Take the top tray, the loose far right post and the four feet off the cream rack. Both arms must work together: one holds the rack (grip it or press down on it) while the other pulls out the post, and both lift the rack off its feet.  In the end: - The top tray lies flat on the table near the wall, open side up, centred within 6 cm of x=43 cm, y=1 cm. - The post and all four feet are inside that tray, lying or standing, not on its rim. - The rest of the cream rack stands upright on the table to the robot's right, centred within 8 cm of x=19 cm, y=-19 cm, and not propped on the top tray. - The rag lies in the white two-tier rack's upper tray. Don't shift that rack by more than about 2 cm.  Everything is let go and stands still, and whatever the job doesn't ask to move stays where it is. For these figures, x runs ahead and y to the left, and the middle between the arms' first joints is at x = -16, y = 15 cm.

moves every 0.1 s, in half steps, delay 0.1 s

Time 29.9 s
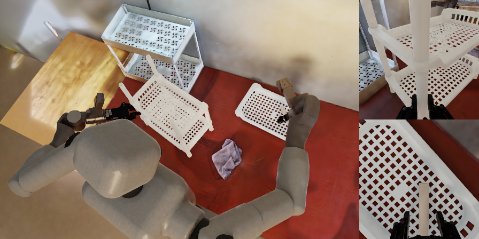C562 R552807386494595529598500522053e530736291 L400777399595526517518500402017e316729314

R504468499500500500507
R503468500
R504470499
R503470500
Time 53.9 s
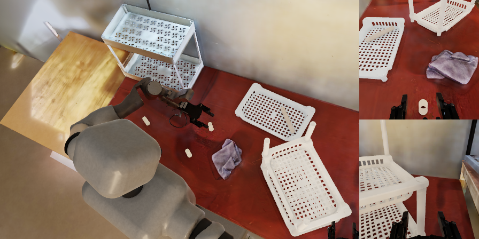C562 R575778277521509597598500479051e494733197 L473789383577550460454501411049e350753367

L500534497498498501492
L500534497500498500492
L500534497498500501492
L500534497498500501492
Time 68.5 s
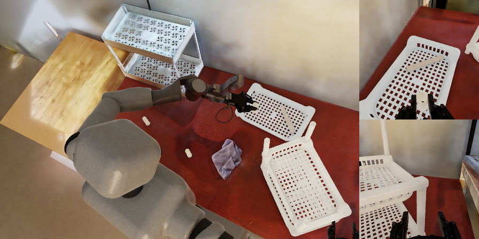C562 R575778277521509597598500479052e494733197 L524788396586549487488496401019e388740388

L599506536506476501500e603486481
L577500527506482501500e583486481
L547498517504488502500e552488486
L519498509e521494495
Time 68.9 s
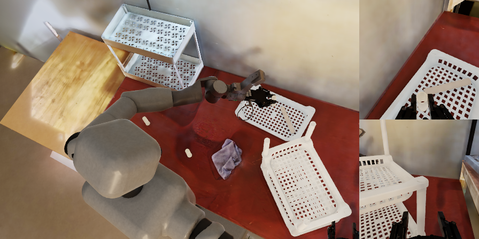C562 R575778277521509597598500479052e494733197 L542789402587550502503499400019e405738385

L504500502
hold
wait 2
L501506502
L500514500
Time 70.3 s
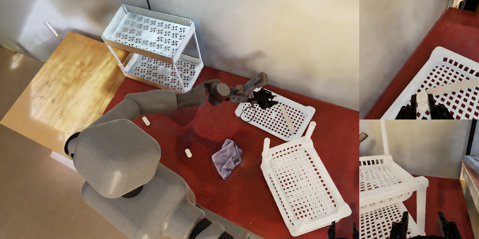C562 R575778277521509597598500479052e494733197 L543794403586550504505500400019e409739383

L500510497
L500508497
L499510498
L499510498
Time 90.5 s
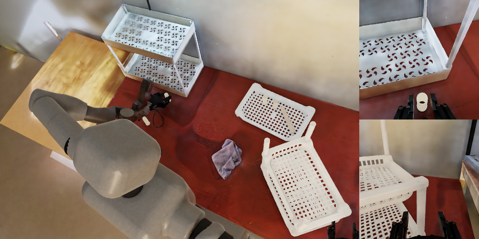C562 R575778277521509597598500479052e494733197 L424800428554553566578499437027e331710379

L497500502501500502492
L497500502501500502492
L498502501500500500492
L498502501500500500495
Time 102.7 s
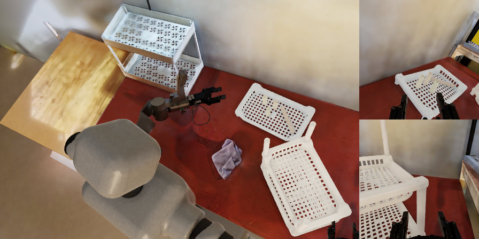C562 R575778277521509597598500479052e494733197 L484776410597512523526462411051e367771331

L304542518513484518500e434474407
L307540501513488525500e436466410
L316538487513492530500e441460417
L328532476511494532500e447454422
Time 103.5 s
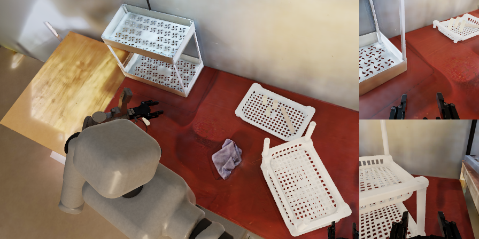C562 R575778277521509597598500479052e494733197 L415789406584542535542491410051e345757301

L419508468502504523500e479466468
L439506475500504520500e486476478
L466502485501502512500e490484487
L488500494e497492492
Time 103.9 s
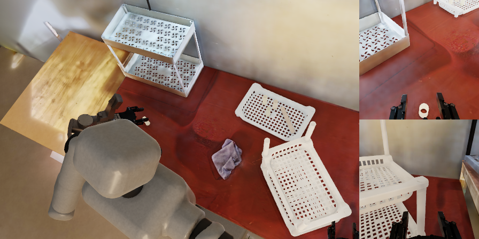C562 R575778277521509597598500479052e494733197 L400790400577554534541499409051e341751295

L498502497
hold
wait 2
L499512498500500500495
L499524498498500501495
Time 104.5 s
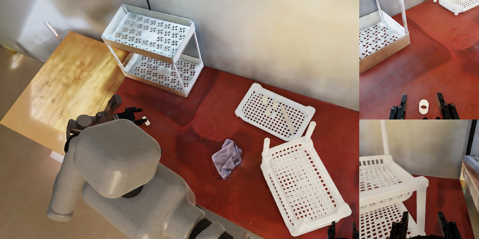C562 R575778277521509597598500479052e494733197 L399790400577554534540500409051e340750294

L500532497497500500491e484488505
L503530498499500498491e481488504
L500534493498502501491
L501532494500500500491
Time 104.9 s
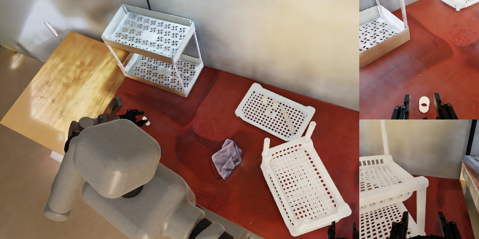C562 R575778277521509597598500479052e494733197 L399796400577554534541500409040e339749295

L500526497500500500491
L502514499499500498491
L501504502500500500491
L503502500500500500491
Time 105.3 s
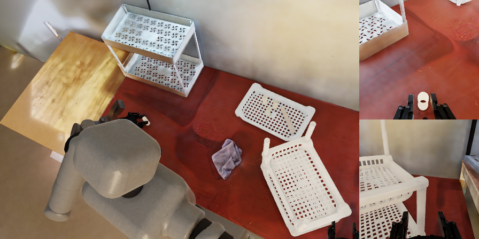C562 R575778277521509597598500479052e494733197 L399800399577554534541500409028e339750295

L503500500500500500491
L503500500500500500491
L503500500500500500491
L502488499500500500491
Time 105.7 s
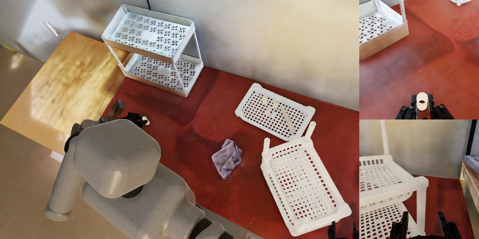C562 R575778277521509597598500479052e494733197 L399800399576555534541500409019e339750295

L502476499500500500495
L500470500500500500495e484486502
L500470500500502500495e482486503
L499472498500502500506
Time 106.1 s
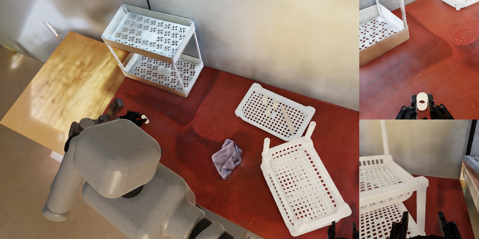C562 R575778277521509597598500479052e494733197 L399795399577554534541500409018e338748295

L500470500
L500470500
L500472500
L500484500
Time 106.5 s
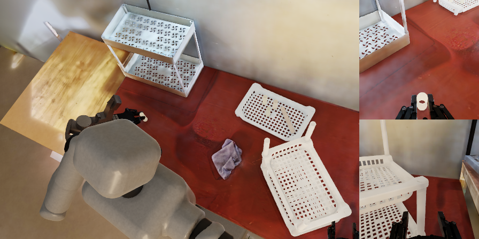C562 R575778277521509597598500479052e494733197 L399790399577554534541500409018e336747295

L502494499e490492503
Le490492503
hold
hold
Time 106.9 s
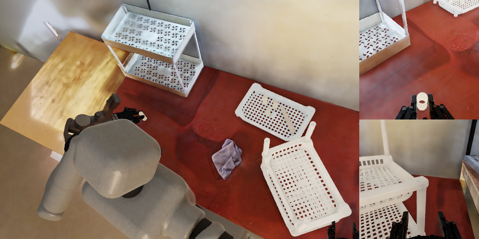C562 R575778277521509597598500479052e494733197 L399788399577554534541500409018e335746295

hold
L507500502e500502503
L520502507498498494500e504512509
L545504517498496487500e513524518
L568508524496496481500e520538530
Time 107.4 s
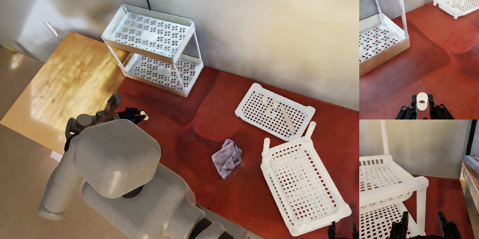C562 R575778277521509597598500479052e494733197 L402788400578552535541498409018e336747296

L590508528492498476500e528548541
L613506531491500472500e535554551
L634502533490502470500e542558561
L653498526489504471500e550558570
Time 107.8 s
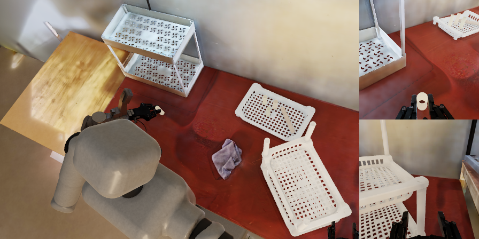C562 R575778277521509597598500479052e494733197 L421790406585540534542486410018e341756304

L671490520488508474500e556556578
L685486508488512477500e563550588
L692480497489516481500e569544596
L694478483492520489500e572534601
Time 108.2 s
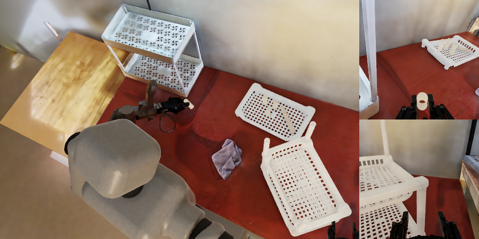C562 R575778277521509597598500479052e494733197 L455789410592527526534471411019e353767320

L690474474496522495500e576522606
L681476463498524501500e576510606
L664482456503526508500e576500606
L645488455510524513500e573488602
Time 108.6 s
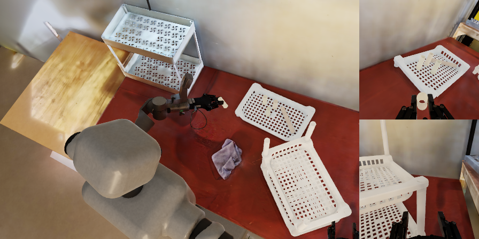C562 R575778277521509597598500479052e494733197 L491785404596527512520467408019e367770340

L625496460513520518500e569478596
L603504468518518521500e564470590
L582510479522516523500e559464583
L561514492522512523500e552460574
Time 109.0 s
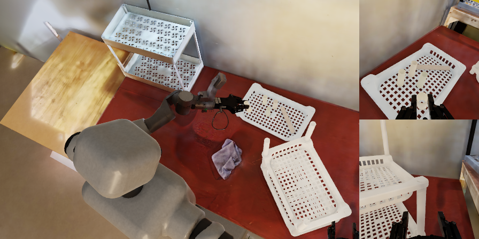C562 R575778277521509597598500479052e494733197 L515786396592538502512478403019e380766358

L545514504521508522500e544460562
L532514513521506519500e536462553
L522510516519504516500e528468541
L513508518515502514500e520476530
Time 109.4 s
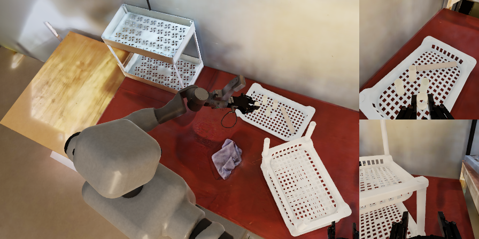C562 R575778277521509597598500479052e494733197 L524789397586551504509494401019e388759370

L507504512510500507500e513484518
L502500506e505494506
L501502502
hold
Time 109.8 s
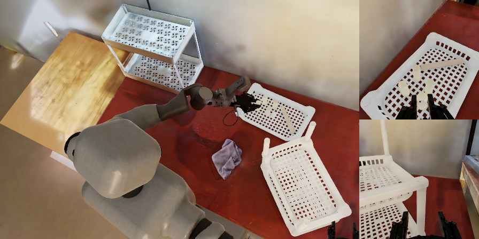C562 R575778277521509597598500479052e494733197 L525790399584554507509500400019e390757373

hold
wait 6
L500506500
L500512500
L499518498
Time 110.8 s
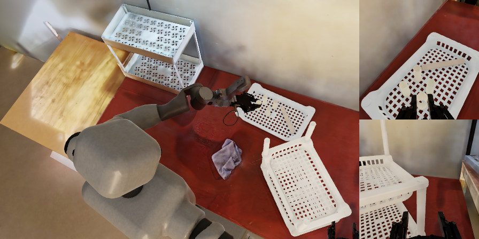C562 R575778277521509597598500479052e494733197 L525790399584554507509500400019e391757373

L499518498
L499518498
L499514498
L498514497
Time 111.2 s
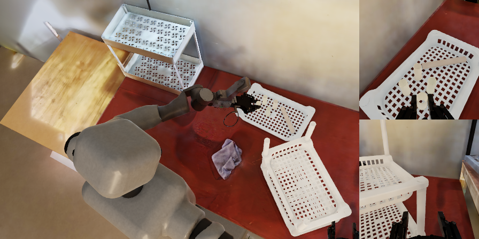C562 R575778277521509597598500479052e494733197 L525793399584554507509500400019e391757373

L498512497
L499512498
L499512498
L499512498
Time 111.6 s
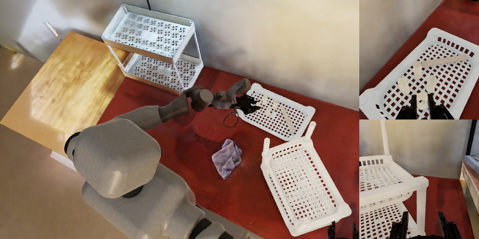C562 R575778277521509597598500479052e494733197 L525795399584554507509500400019e391757372

L499510498
L500510497
L500510497
L498512497
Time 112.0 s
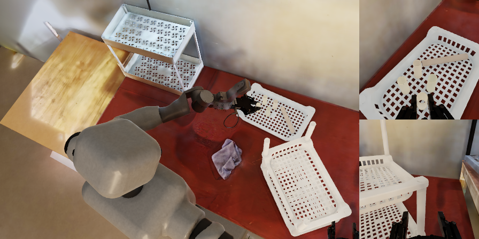C562 R575778277521509597598500479052e494733197 L525796399584554507509500400019e391757372

L499510498
L499510498
L499510498
L499510498
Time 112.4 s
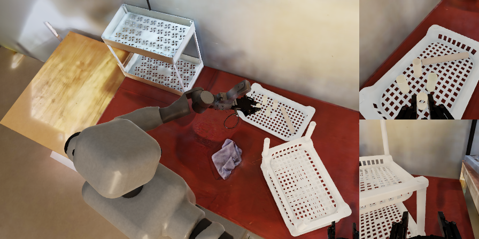C562 R575778277521509597598500479052e494733197 L525797399584554507509500400019e391758372

L499508498
L499504498
hold
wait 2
L499500498498500501540
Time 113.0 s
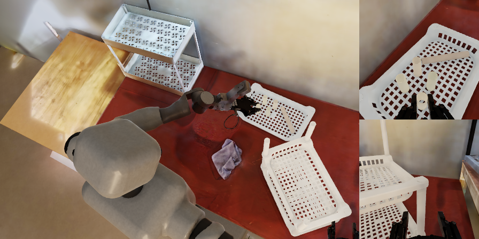C562 R575778277521509597598500479052e494733197 L525798399584554507509500400019e391758372

L499496498500500500540
L500482500500500500540
L500472503500500500522
L500466507502500499510
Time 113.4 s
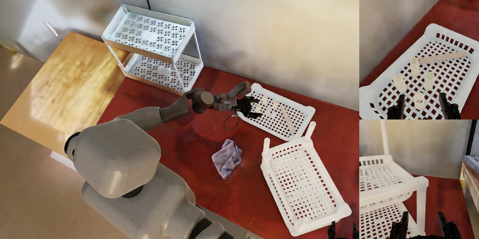C562 R575778277521509597598500479052e494733197 L525797398583555506508499400064e391758372

L500466507
L499466506
L500464507
L500468507
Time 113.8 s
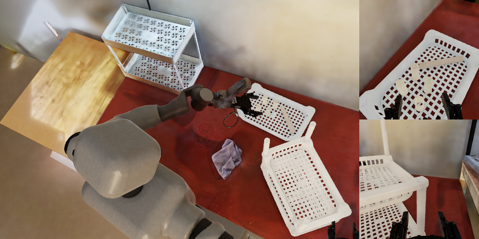C562 R575778277521509597598500479052e494733197 L525791398583555506507500400069e391757373

L500482507
L498494507
L498498507
L498496507
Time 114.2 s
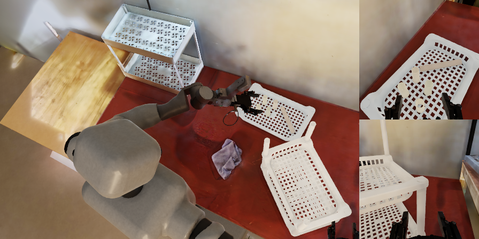C562 R575778277521509597598500479052e494733197 L525788398584555506507500400069e391756374

L499496506
L499498506
L499498506
L499498506
L499498506
L499498506
L499498506
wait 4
L502496496500502500500e500498503
L510486487504510495500e500492510
L520474470510524490500e498482521
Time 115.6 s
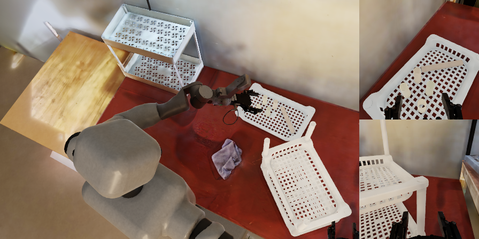C562 R575778277521509597598500479052e494733197 L526787399584554506507500400069e391755375

L521470455515536486500e497472530
L516468444518544487500e497464537
L502476436523552491500e495456541
L483486430527560493500e495450544
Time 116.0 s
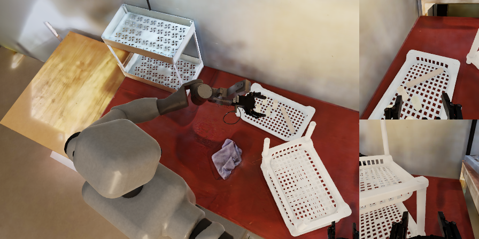C562 R575778277521509597598500479052e494733197 L529780388588545487480511403069e390750380

L457504432529566499500e491446544
L432524441531566505500e488442541
L409538458532566509500e486442538
L391548474530564513500e485442534
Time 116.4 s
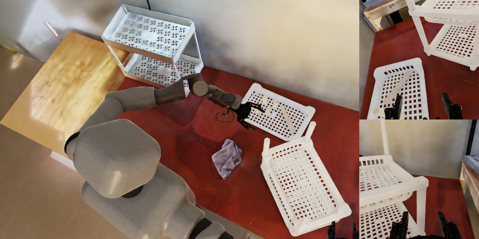C562 R575778277521509597598500479052e494733197 L519781374575550456438529427069e388739389

L382552495527556517500e484446529
L381550511526550518500e483452525
L393542517523542518500e486460518
L415532520518530514500e490470513
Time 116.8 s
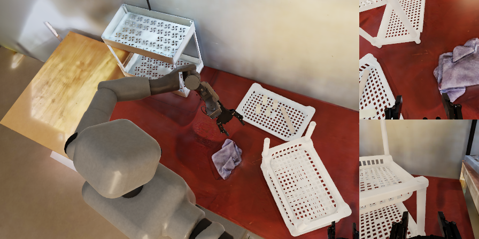C562 R575778277521509597598500479052e494733197 L496791372547566442412531464069e385729394

L448520514510518510500e493482508
L478510507504506505500e497494502
L496504501
L497504500
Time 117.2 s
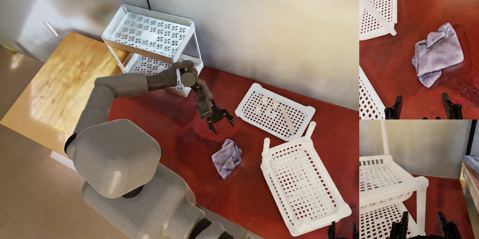C562 R575778277521509597598500479052e494733197 L487794374537572442407528475069e384726396

L498504497
L498504497
L498504497
L498504497
L498504497
L498504497
L498502497
hold
L502502476506516498500e516494501
L502504426524554492500e550482503
L496508381542594486500e586462501
L477512375549616486500e605446497
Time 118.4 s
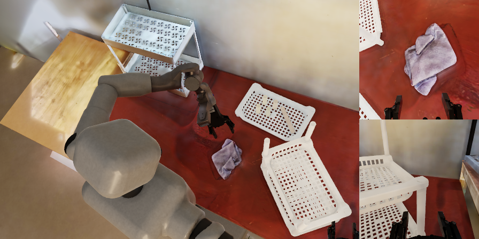C562 R575778277521509597598500479052e494733197 L486796365525578443406533504069e390723396

L461518410547610493500e597444490
L467514455533574498500e566458488
L485506486514532499500e528478494
L496500498504508499500
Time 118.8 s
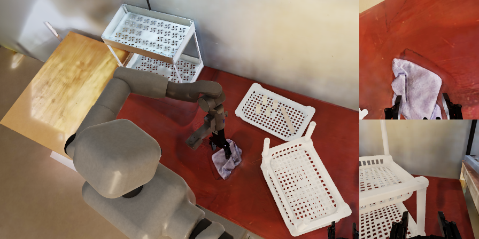C562 R575778277521509597598500479052e494733197 L480799350497591459431528566069e406715394

hold
hold
hold
hold
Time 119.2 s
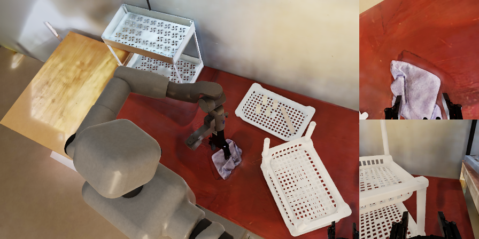C562 R575778277521509597598500479052e494733197 L480799350497592460432527568069e407714394

L501506502
L503512500
L502514499
L500514497e510488497
L502512499e512484499
